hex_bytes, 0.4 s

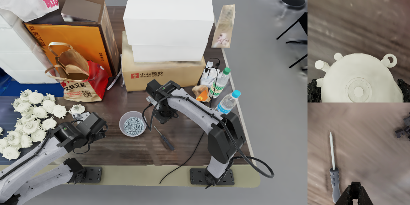R 56 754 291, 2 100 -3, 77 0 64, 8. L -281 746 218, -15 92 37, 93 1 37, 74. Camera 858, 0 89 45, 100 0 0

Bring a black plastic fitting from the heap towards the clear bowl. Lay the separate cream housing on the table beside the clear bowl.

6F17267F17FE7FE6B8FFF5EC9947727009219B2A32
